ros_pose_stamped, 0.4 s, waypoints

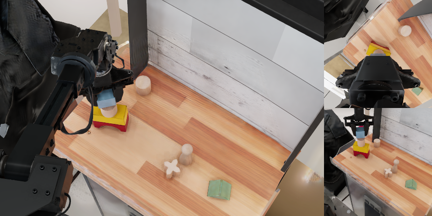R 280 116 117, -1 0 -100, 73 -69 -1, 30. Camera 13 -169 869, 36 23 -90, 54 -84 0
pose: {position: {x: 0.2797, y: 0.1165, z: 0.1168}, orientation: {x: -0.918, y: -0.396, z: 0.003, w: 0.003}}
gripper: {position: 0.0304}

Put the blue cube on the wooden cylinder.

pose: {position: {x: 0.2782, y: 0.1157, z: 0.1095}, orientation: {x: -0.919, y: -0.394, z: 0.003, w: 0.002}}
gripper: {position: 0.0200}
